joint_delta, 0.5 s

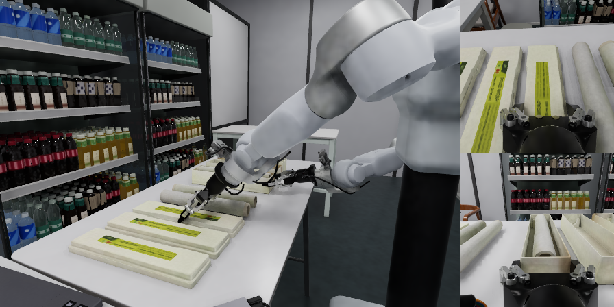R joints -67 70 -16 102 21 -2 50, 478 -72 32, 96 -4 -26, -4 -100 0, 79. L joints -10 -37 75 -92 -105 9 -40, 623 256 15, 66 -1 -75, -5 -100 -4, 79. Camera 250 886 353, 35 -91 -21, -93 -36 -1

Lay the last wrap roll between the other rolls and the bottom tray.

R500500500500500500500460 L500500500502500501502507
